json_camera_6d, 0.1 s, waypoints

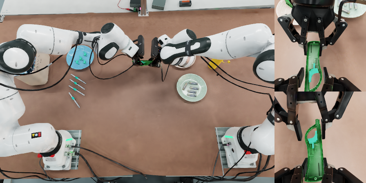R 89 -194 1091, -51 24 83, 8 -94 32, 37. L 28 -199 1064, 50 29 82, 0 94 -33, 46. Camera 1050, -2 -32 -95
{"right": {"position": [0.089, -0.194, 1.091], "rotation": [-0.855, -0.232, -0.463, 0.081, -0.943, 0.323], "gripper": 0.037}, "left": {"position": [0.028, -0.199, 1.064], "rotation": [0.869, -0.162, -0.469, -0.003, 0.943, -0.331], "gripper": 0.046}}

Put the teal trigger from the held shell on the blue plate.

{"right": {"position": [0.088, -0.194, 1.091], "rotation": [-0.856, -0.230, -0.463, 0.076, -0.942, 0.326], "gripper": 0.000}, "left": {"position": [0.032, -0.197, 1.076], "rotation": [0.874, -0.156, -0.460, -0.004, 0.945, -0.327], "gripper": 0.046}}
